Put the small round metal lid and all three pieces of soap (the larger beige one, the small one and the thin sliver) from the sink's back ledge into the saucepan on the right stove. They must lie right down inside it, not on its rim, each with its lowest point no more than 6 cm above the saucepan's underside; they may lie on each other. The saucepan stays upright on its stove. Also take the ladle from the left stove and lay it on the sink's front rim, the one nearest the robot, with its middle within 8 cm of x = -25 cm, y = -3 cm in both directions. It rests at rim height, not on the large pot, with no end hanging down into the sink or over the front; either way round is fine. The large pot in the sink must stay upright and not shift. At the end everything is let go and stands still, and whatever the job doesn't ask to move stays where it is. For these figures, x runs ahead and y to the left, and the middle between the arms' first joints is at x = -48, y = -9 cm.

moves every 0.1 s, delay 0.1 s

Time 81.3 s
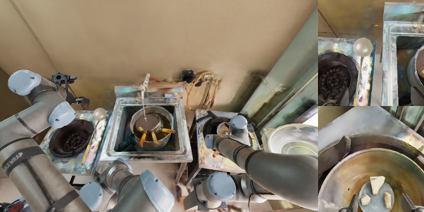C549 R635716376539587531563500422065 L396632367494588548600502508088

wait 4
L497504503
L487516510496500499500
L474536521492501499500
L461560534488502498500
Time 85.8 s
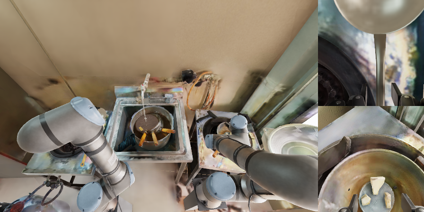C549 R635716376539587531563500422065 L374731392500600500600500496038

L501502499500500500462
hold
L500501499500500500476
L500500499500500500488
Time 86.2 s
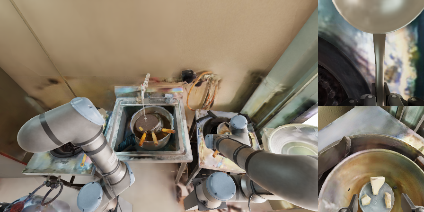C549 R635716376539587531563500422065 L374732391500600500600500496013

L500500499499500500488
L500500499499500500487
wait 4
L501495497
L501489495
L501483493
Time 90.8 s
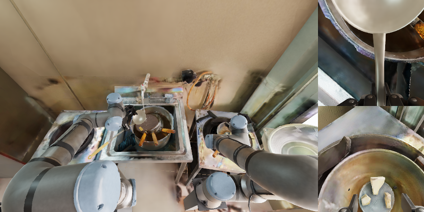C549 R635716376539587531563500422065 L447705372500600500565500424013

L604495416499547500490
L580496431499537500490
L573497426500537500490
L563498426500535500490
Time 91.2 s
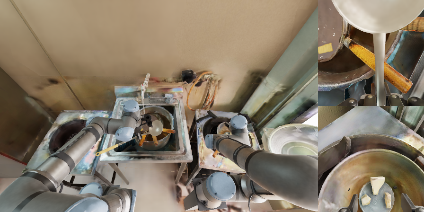C549 R635716376539587531563500422065 L468704357500600500538500408013

L556498426500534500490
L546499432500530500490
L534500446500523500490
L521500464500515500490
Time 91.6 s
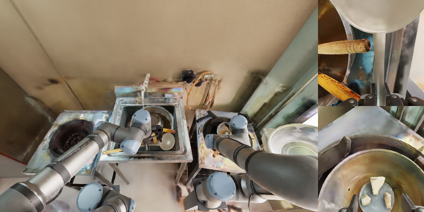C549 R635716376539587531563500422065 L483703339500600500509500400013

L512501478500509500490
L506501488499505500490
L503501494
L501502496
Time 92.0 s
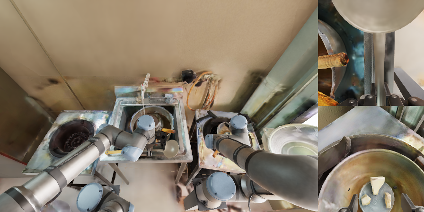C549 R635716376539587531563500422065 L486703334500600500502500400013

L501501498
L501501499
hold
hold
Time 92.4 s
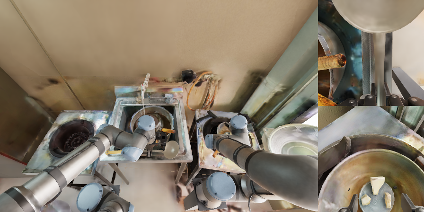C549 R635716376539587531563500422065 L486703334500600500501500400013

L501515501
L500541501
L500554500
L499548500
L499534499
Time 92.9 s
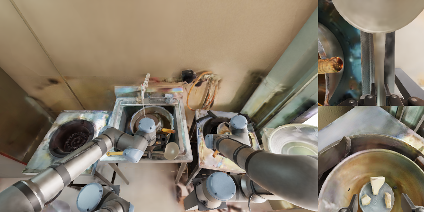C549 R635716376539587531563500422065 L487712334500600499501499400013

L499519499
L499510500
L500504500
L500502500
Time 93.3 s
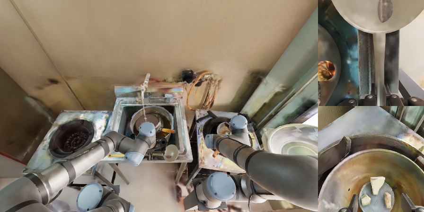C549 R635716376539587531563500422065 L486716334500600499501499400013

hold
hold
L500499500501499500525
L500499500501500500525
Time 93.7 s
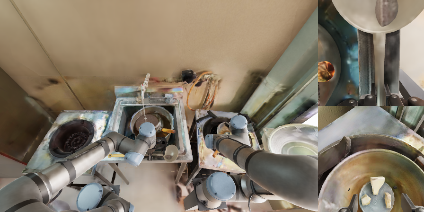C549 R635716376539587531563500422065 L487717334500600500501500400013

L500498500500500500525
L500498501500500500525
L500492501500500500522
L500487500500500500508
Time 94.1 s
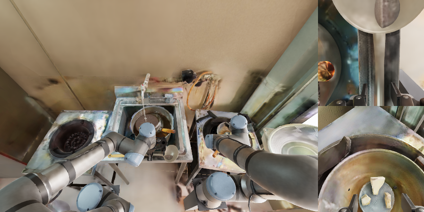C549 R635716376539587531563500422065 L487717334500600500501500400037

L500481501500500500506
L500478500500500500506
L499477500
L499476500500500500506
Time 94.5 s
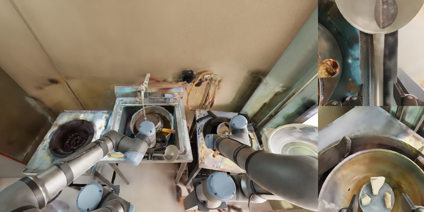C549 R635716376539587531563500422065 L487713334500600500501500400045

L500476500500500500506
L500476500500500500506
L500476501500500500506
L500476501
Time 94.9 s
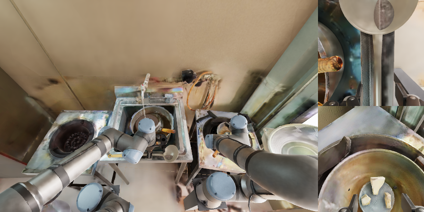C549 R635716376539587531563500422065 L486707334500600500501500400050

L500482500
L500488500
L500493500
L500497500
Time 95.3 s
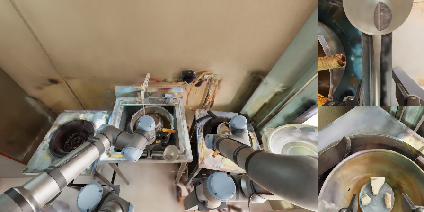C549 R635716376539587531563500422065 L486702334500600500501500400051

hold
hold
hold
hold
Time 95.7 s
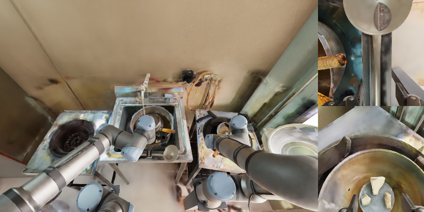C549 R635716376539587531563500422065 L486702334500600500501500400051

hold
hold
hold
hold
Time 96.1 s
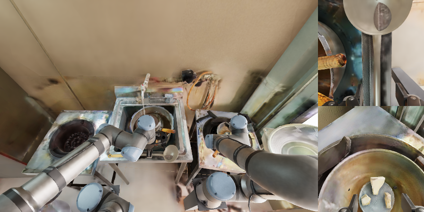C549 R635716376539587531563500422065 L486702334500600500501500400051

hold
hold
hold
hold
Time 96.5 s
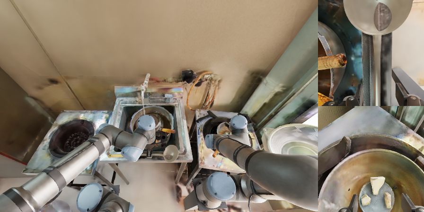C549 R635716376539587531563500422065 L487702334500600500501500400051

hold
hold
hold
hold
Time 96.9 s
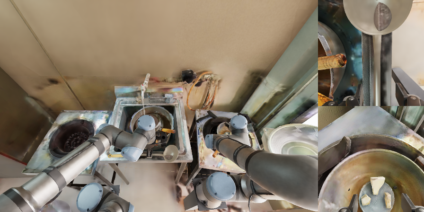C549 R635716376539587531563500422065 L487702334500600500501500400051

done
